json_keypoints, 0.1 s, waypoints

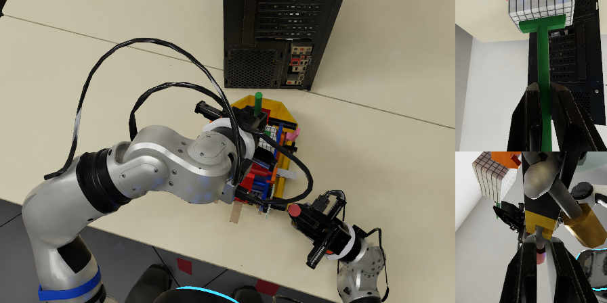R 252 -82 235, 12 79 60, -91 33 -26, 7. L 329 9 365, 74 -18 -64, 20 98 -5, 9. Camera 81 -28 942, 31 10 -95, 30 -96 0
{"right": {"points": [238.0, -176.8, 163.6, 264.5, -86.2, 238.9, 239.8, -77.2, 232.0]}, "left": {"points": [240.0, 30.1, 442.2, 332.1, 22.8, 364.2, 326.3, -5.7, 365.5]}}

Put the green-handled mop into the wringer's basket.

{"right": {"points": [237.9, -177.3, 164.5, 261.4, -85.3, 238.4, 243.3, -78.6, 233.3]}, "left": {"points": [243.4, 29.5, 431.9, 335.5, 20.2, 354.8, 331.6, 0.6, 355.1]}}
